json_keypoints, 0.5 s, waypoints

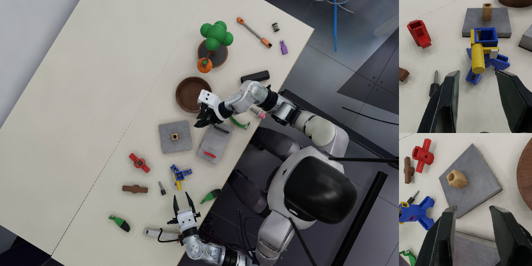R 335 5 92, 44 65 -62, 21 -75 -63, 31. L 243 246 75, 71 -58 -40, -65 -76 -4, 31. Camera 293 65 1083, 2 -3 -100, -83 -56 0
{"right": {"points": [281.8, -72.6, 166.6, 329.7, 24.2, 108.2, 340.5, -14.4, 75.9]}, "left": {"points": [158.3, 316.3, 123.1, 226.7, 226.9, 74.5, 259.7, 265.4, 76.5]}}

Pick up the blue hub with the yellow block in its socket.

{"right": {"points": [246.1, 70.5, 169.9, 262.2, 148.8, 76.8, 294.4, 111.4, 64.8]}, "left": {"points": [158.1, 316.2, 123.0, 226.7, 227.0, 74.4, 259.5, 265.3, 76.4]}}
